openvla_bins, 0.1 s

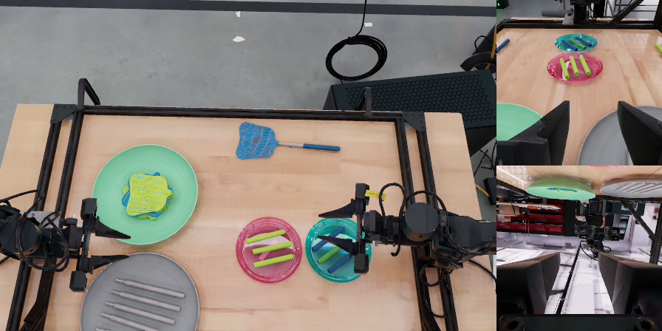R 156 126 879, -97 -3 23, -10 94 -32, 40. L -252 165 860, 95 11 28, 0 93 -36, 35. Camera 1021, 1 -37 -93

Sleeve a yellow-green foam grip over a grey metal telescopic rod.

110 140 136 124 140 106 69 126 148 139 128 104 154 54
